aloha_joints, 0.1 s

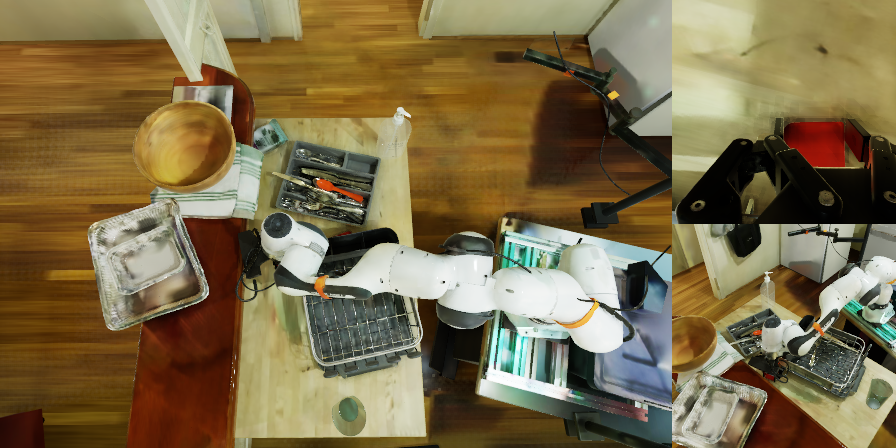R joints 14 64 -21 -56 28 125 142, 817 60 14, 14 9 -99, 49 -87 -1, 56. Camera 565 249 1239, 7 -28 -96, -97 -26 0
[0.252, 1.122, -0.361, -0.973, 0.486, 2.173, 2.481, 0.66]

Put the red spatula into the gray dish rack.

[0.205, 1.170, -0.376, -0.862, 0.502, 2.171, 2.589, 0.18]
